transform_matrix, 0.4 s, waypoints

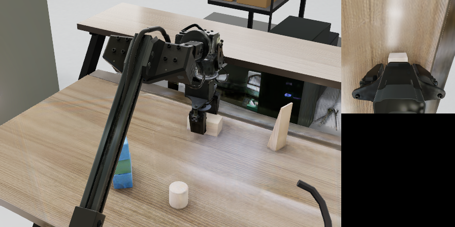R 456 88 21, 0 0 -100, 99 11 0, 51. Camera -229 -254 502, 73 44 -52, 52 -85 0
matrix: -0.108 0.994 0.004 0.456 0.994 0.108 -0.002 0.088 -0.003 0.004 -1.000 0.021; gripper: 0.051

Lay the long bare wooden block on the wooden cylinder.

matrix: -0.105 0.994 0.004 0.456 0.994 0.105 -0.004 0.088 -0.005 0.004 -1.000 0.021; gripper: 0.018
